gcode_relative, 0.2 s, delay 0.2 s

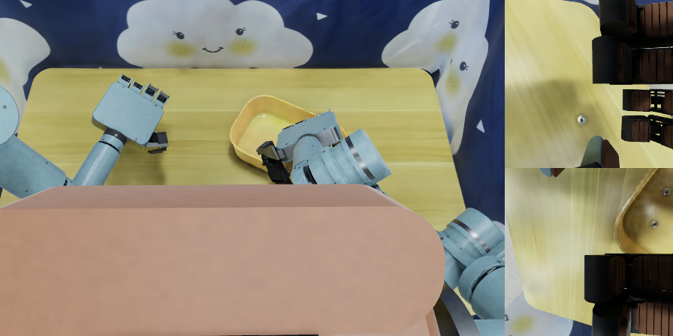R 358 -136 103, -58 -30 -76, -78 47 40, 144, tips -78 -43 124, -125 -203 92, -100 -217 86, -14 -81 61, 5 -92 53. L 497 195 79, 16 31 -94, 99 -2 16, 20, tips -72 82 100, -70 109 105, -48 122 106, -12 82 61, 8 92 53. Camera 8 -14 846, 44 -2 -90, -1 -100 1

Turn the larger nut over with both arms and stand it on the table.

T1 G91 G1 X1.0 Y0.2 Z-4.3 A0.0 B0.0 C0.0 S144.7
T2 G91 G1 X0.0 Y0.0 Z0.0 A0.0 B0.0 C0.0 S21.6
